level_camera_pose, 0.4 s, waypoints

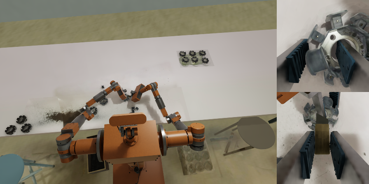R -85 1236 691, -53 83 18, 31 0 95, 19. L -171 1299 735, 23 97 12, 45 0 -89, 36. Camera 1320, -2 86 51, 100 2 0
R479809423447583518531500595019 L457825434523597512545500411036

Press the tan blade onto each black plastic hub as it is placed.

R478815423445582518531500595000 L457825434523597511545500411000
